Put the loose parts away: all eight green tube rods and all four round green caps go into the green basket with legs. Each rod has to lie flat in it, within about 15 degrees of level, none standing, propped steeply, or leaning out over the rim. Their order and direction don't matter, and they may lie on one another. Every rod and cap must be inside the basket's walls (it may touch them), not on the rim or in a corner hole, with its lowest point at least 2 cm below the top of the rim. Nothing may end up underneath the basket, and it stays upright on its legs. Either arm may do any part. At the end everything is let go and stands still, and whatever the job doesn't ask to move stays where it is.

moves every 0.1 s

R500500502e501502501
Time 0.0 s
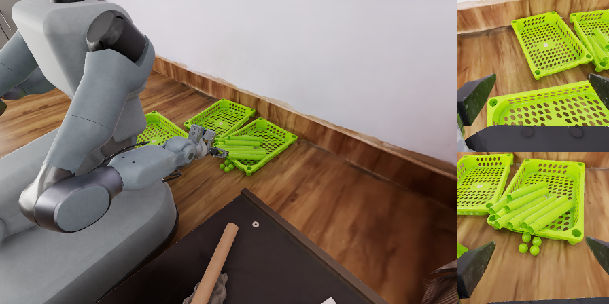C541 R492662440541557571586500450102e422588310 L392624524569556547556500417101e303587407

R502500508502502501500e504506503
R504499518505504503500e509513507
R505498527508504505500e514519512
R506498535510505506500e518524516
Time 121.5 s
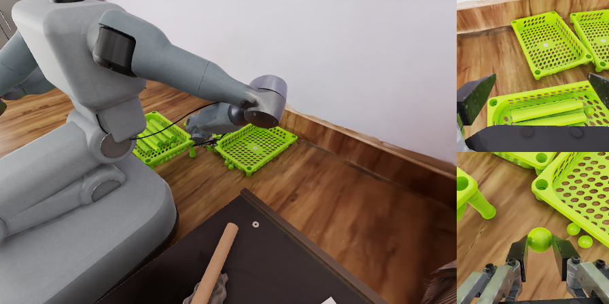C541 R475682465505583555600499494028e524568369 L392624524569556547556500417101e303587407

R468488512500495500490
R466490513500495501490
R467493511499495500490
R465494512499494500490
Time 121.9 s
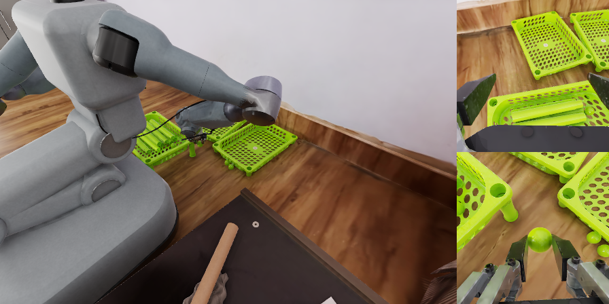C541 R462679469501584554600498501028e523572377 L392624524569556547556500417101e303587407

R465495511499494501490
R466496511500495500490
R466498511500495500490
R464499510499494501490
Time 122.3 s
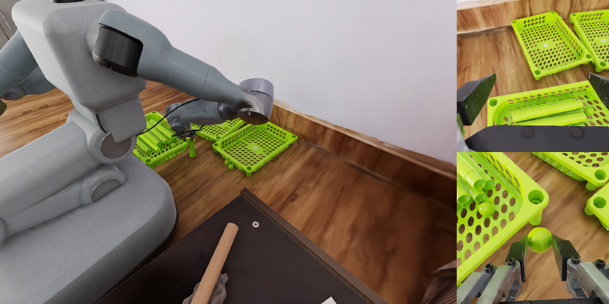C541 R448677473496585553600499509028e520577386 L392624524569556547556500417101e303587407

R467499511499495500490
R469500511499495500490
R467501511499495500490
R469502511499495500490
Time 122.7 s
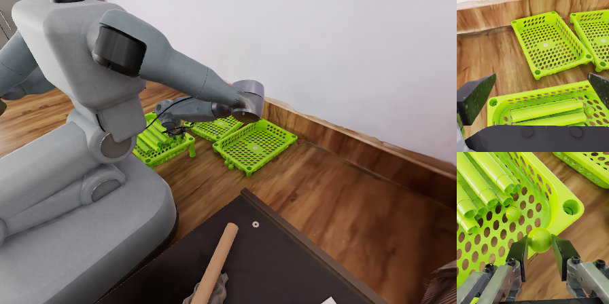C541 R436678476493585552599499515028e516582395 L392624524569556547556500417101e303587407

R467503511499495500490
R469505511499495500490
R468506511499495500490
R471511510499496500490
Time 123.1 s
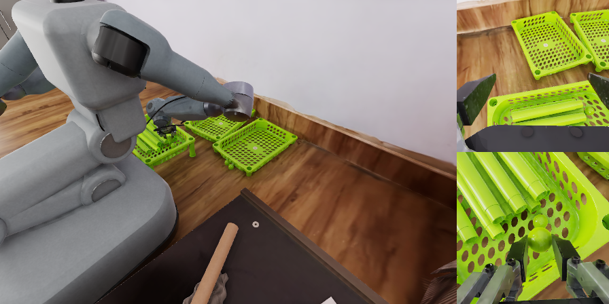C541 R421680480488586550597500523028e509588405 L392624524569556547556500417101e303587407

R471514510499495500490
R480523507499496500490
R488530505
R497534501
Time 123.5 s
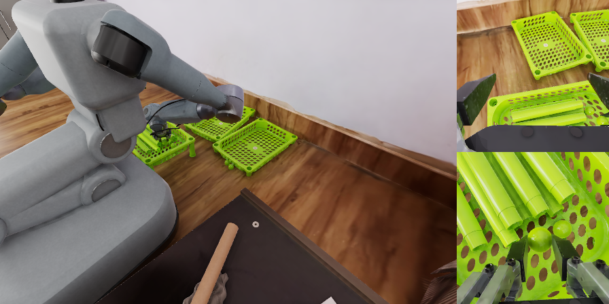C541 R413689483486586549596500527028e502593410 L392624524569556547556500417101e303587407

R500532500
R502526500
R501522500
R500515500
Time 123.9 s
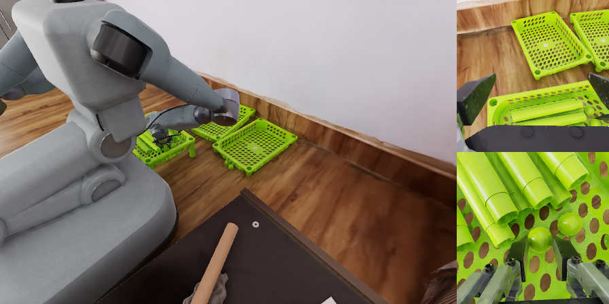C541 R413698483486586549596500527028e499596410 L392624524569556547556500417101e303587407

R500510500
R500505501500499500514e497506494
R499502501500499500509e498505494
R501501500499501500507
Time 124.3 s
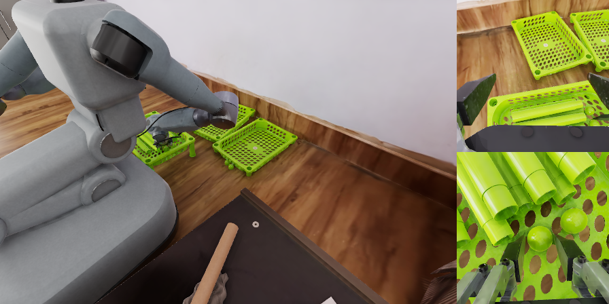C541 R413700483486586548596500528036e498597409 L392624524569556547556500417101e303587407

hold
hold
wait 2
R501490498
R501481495
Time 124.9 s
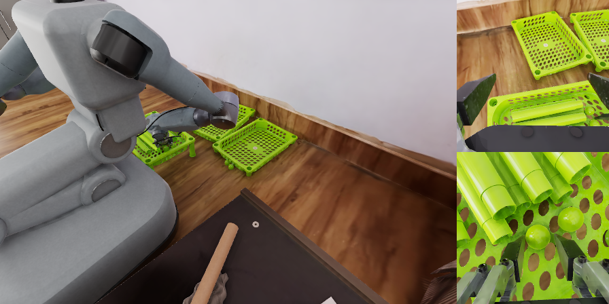C541 R414698482487587548596500527036e499597408 L392624524569556547556500417101e303587407

R503468497
R506460500
R511456501502499500510
R515456499502499500510
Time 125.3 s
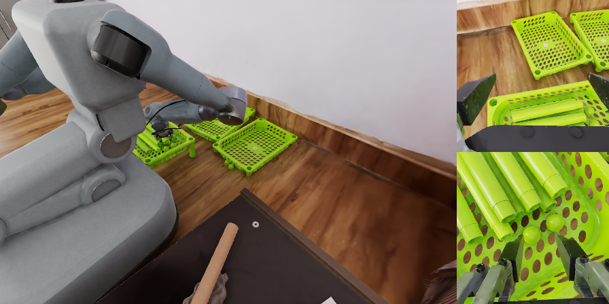C541 R418684481487587548596499527042e506591406 L392624524569556547556500417101e303587407

R521457497501500501507
R524456498e528464496
R514473499e517474502
R504489501
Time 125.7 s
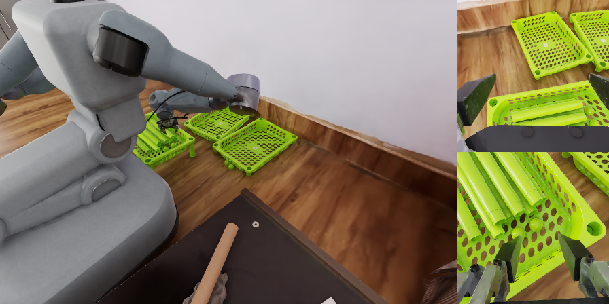C541 R425671480486586549596500527046e514581404 L392624524569556547556500417101e303587407

R499500497
hold
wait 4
R503501502500502500500e500501499
R515506506501509501500e500505491
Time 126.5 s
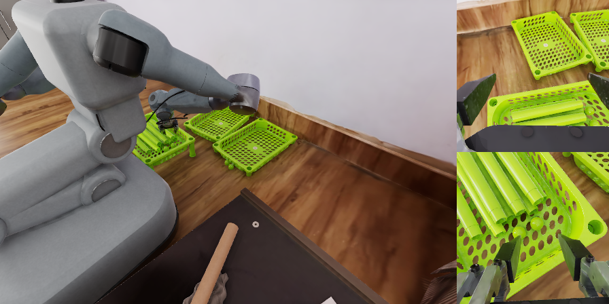C541 R426671480487586549597500525046e514581403 L392624524569556547556500417101e303587407

R533513509502520503500e501509480
R552521506502529503500e501513469
R567527498502534503500e500514462
R579532486502538501500e499513458
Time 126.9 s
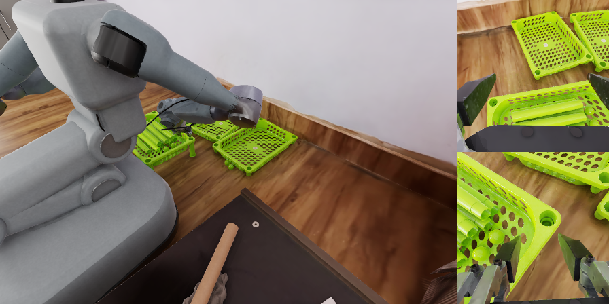C541 R449679482506583555598505482046e514586391 L392624524569556547556500417101e303587407

R588535471501540499500e498511456
R587535457500539498500e497509457
R583532447500536496500e496506459
R570527446499530496500e496503465
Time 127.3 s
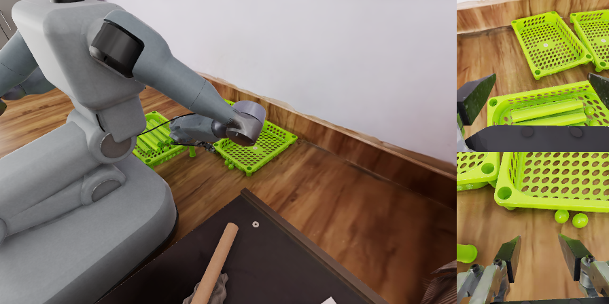C541 R483692465536582545575502434046e513589375 L392624524569556547556500417101e303587407

R552520452499523496500e497501474
R532511470499514497500e498501485
R511505487499505499500e499501494
R503501498
